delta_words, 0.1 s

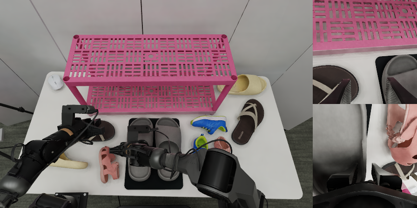R -107 812 219, -27 90 34, -96 -25 -12, 28. L -215 647 266, 28 70 65, 96 -25 -15, 32. Camera 866, 1 89 46, 100 -1 0

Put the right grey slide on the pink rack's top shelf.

R down 1 tipaway 0 open 2 L right 0 close 1
